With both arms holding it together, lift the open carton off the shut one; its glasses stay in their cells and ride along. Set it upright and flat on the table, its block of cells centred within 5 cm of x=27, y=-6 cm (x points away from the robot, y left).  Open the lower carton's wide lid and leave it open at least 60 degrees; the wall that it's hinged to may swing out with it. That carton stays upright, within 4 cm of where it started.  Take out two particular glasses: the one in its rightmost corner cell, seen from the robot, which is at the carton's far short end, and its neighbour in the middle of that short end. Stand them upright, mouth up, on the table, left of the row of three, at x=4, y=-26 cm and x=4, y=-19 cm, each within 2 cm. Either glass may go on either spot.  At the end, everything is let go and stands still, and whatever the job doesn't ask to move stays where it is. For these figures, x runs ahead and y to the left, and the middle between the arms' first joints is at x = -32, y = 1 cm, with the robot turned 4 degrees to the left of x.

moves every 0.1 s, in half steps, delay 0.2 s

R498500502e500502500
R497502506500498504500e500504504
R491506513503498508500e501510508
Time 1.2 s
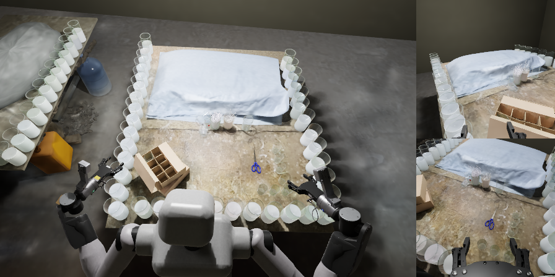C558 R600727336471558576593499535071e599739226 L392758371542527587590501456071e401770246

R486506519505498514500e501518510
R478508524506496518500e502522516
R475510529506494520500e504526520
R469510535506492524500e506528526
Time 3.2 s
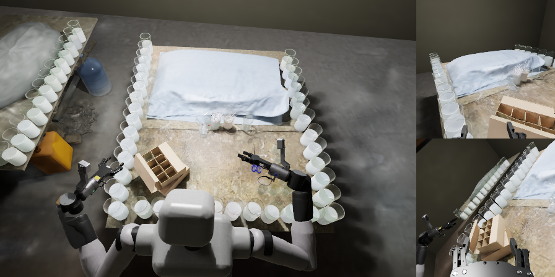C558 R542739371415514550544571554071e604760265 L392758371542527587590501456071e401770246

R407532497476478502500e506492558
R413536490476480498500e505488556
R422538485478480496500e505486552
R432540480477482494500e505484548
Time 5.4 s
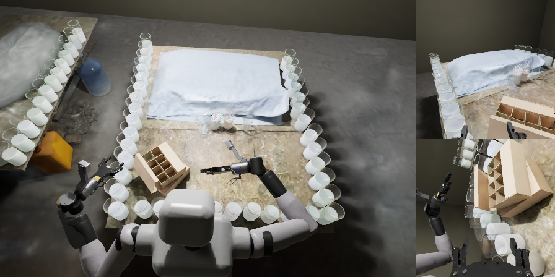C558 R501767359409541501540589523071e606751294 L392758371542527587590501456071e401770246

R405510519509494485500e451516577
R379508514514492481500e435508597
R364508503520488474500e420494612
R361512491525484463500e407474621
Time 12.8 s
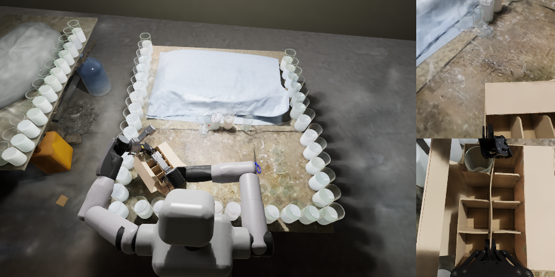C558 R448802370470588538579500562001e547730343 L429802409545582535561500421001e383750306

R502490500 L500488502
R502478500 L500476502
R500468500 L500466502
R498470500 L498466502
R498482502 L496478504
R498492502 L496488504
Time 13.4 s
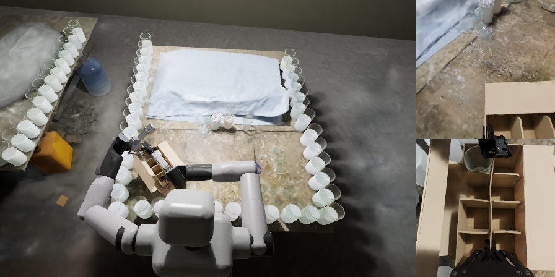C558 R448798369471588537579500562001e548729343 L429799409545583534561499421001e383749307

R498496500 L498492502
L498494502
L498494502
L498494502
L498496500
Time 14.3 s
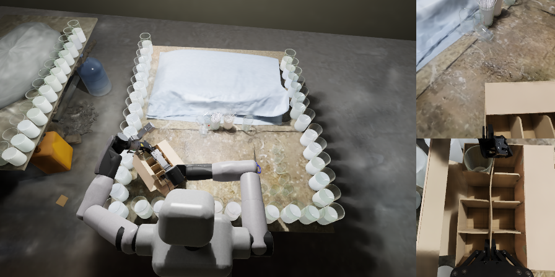C558 R448797370470588538579500562001e548728343 L429797410545582535561500421001e382749307

R512500503 L511500505
R523500508 L521500508
R529500511 L527500511500498500500
R529500511 L527500511
R531502511 L527500511
R531502511500498500500 L527500511
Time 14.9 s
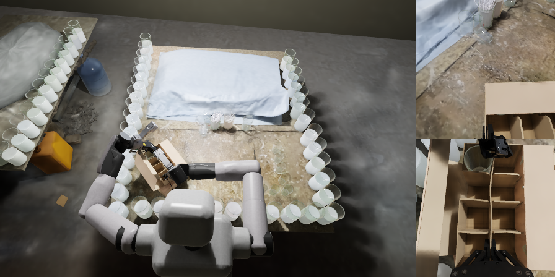C558 R452796371470588537579500562001e551727343 L432797411545582535562499421001e384750308

R531502513 L527500511
R525500512 L523500510500498500500
R527502509 L523502510
R529502511 L527500511
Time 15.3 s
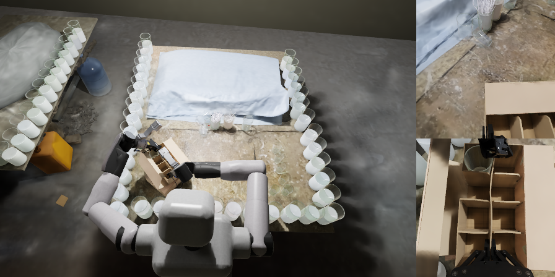C558 R458796373470588537578500563001e557727343 L438797413545582535562500422001e386751311

R531502511500498500500 L529500511
R531500513 L527500511
R531502511 L529502511502498500500
R531502511 L529502511
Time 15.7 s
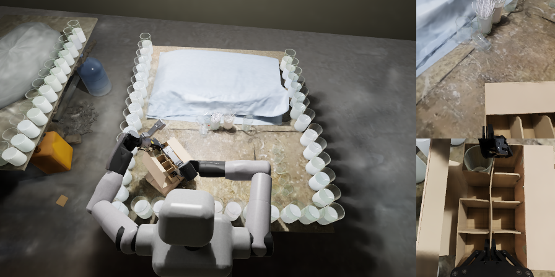C558 R463796375470588537577500563001e562726342 L442797414545582535563500422001e389752314

R531500511 L529500511
R525500510 L523500510
R525500512 L523500510
R527500511500498500500 L525502510
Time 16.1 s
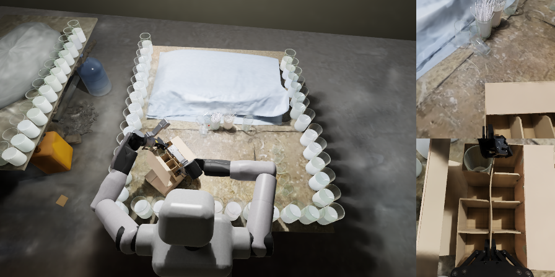C558 R468797377470588537577500564001e567725341 L448797416544582536563500423001e392754316

R531500513 L527500511500498500500
R531500511 L529502511
R531500511 L529502511e514496519
R529500511 L527502511e514494519
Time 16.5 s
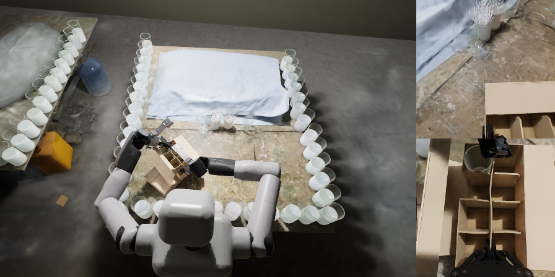C558 R473796379469588537577500564001e572724339 L453797418544582537564500423001e395754318

R529500511500498500500 L525500512
R525500510 L523502510500498502500
R527500509 L523502510
R527500511 L525502510
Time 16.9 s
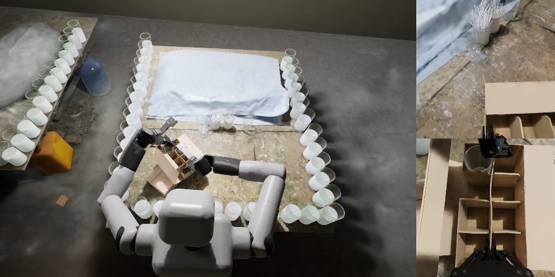C558 R479796381469588536576500565001e576724338 L458797420544582537564500423001e398754321

R529500511 L527502511
R531500513 L527502511
R531500513500498500500 L529502511500498500500
R531500513 L527502511
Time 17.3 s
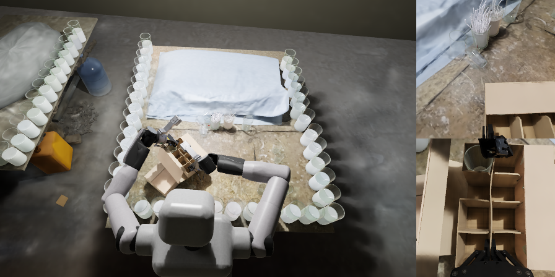C558 R484797382469588536576500565001e580723336 L463797422544582537565500424001e402755323

R531500511 L527500511
R525500510 L523500510
R525500510 L523502510
R529500511 L525502510500498502500
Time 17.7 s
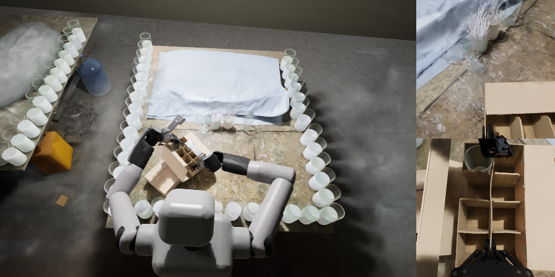C558 R490797385469588536575500566001e584722334 L468797424544582537565500424001e406755326

R531500511500498500500 L527502511
R531500513 L529500511e518492516
R531500511 L527502511e516490517
R529498511 L527500511500498500500
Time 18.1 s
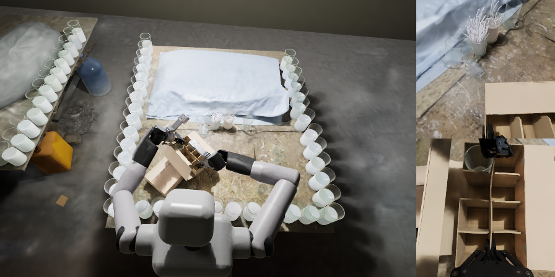C558 R495797386469588536575500567001e588721331 L473797425543582538566500425001e410755328

R531500511 L527502509
R525500512 L523502510
R525500512 L523502510
R527502511500498502500 L525502510
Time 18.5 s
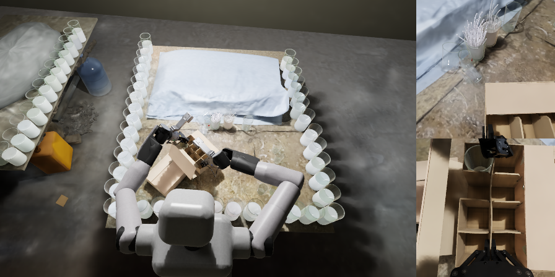C558 R500797388468588536574500567001e591721329 L478797427543582538567499425001e413755330

R531502511 L527504511
R531502511 L529504511500498502500
R531502513 L529504511
R529504511 L525504510
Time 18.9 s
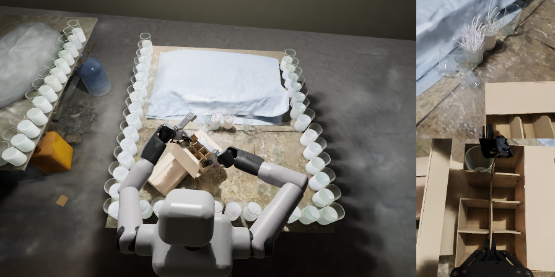C558 R505797390467588535574500568002e594720327 L483797429543582538567499426001e418754332

R527506511 L525506510e517490512
R529508511500500500500 L527508511e519490512
R529508511 L527510511
R529510511 L527510509
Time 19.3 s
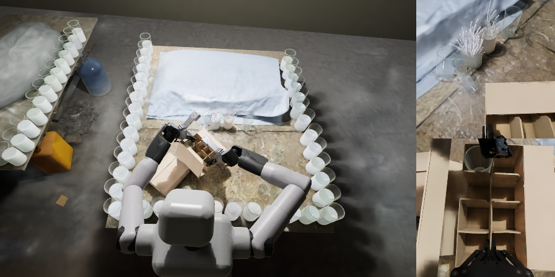C558 R511798392467588535573500568001e596720325 L488798431542582538568499426001e422754334

R529510511500498500500 L525510510500498502500
R525508512 L523508510
R525510510 L521510510
R523514510 L521514510
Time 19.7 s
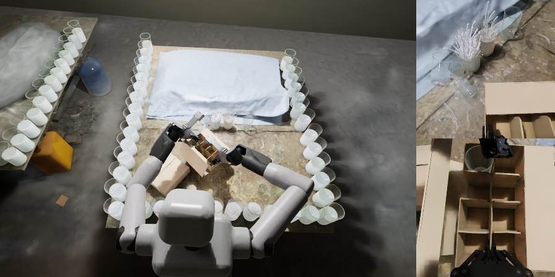C558 R516800394467588535572500569002e598720323 L493800432542582538568499427001e427753336

R525518510 L523518508
R525518510 L523520508
R527518509 L523520508
R519512506 L515512505500498502500
